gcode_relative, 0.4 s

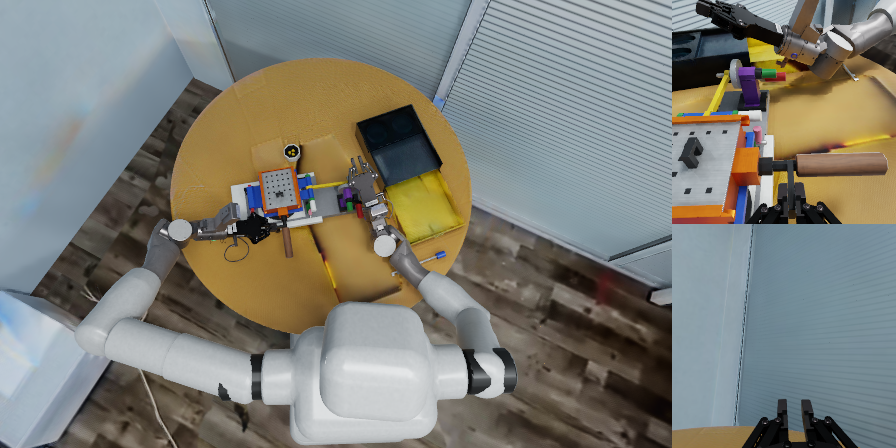R 565 -20 202, 84 31 46, 31 -95 7, 13. L 396 227 115, 14 -91 -39, -99 -15 0, 6. Camera 38 52 1227, 31 -1 -95, -2 -100 0

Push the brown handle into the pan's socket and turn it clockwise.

T1 G91 G1 X0.0 Y0.0 Z0.0 A0.0 B0.0 C0.0 S12.9
T2 G91 G1 X0.3 Y-2.5 Z8.1 A13.9 B2.2 C0.3 S0.0
